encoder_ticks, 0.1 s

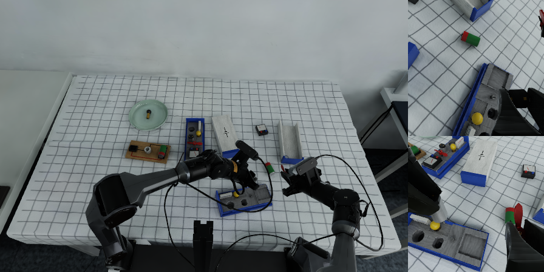R joints -28 52 -28 59 55 -89, 237 -245 167, 65 44 -62, 55 -84 -1, 13. L joints -59 100 -78 -13 33 -6, 221 -125 162, 20 -60 -78, -74 -61 28, 24. Camera -133 21 928, 55 2 -83, 5 -100 1
1732,2639,1735,2722,2679,1039,13,1377,3181,1162,1900,2424,1977,24

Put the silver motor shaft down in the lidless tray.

1732,2639,1735,2722,2679,1039,5,1369,3218,1110,1891,2526,2089,18
